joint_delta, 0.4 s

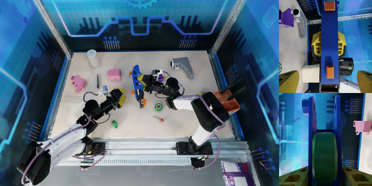R joints 30 96 39 64 -38 92, 324 4 234, 36 93 10, 7 8 -99, 33. L joints -35 50 14 36 16 -85, 237 85 231, 64 -77 -1, -7 -6 100, 71. Camera -164 -8 951, 49 1 -87, 0 -100 -2

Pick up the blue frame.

R525464483470520480487 L493542510551493498499
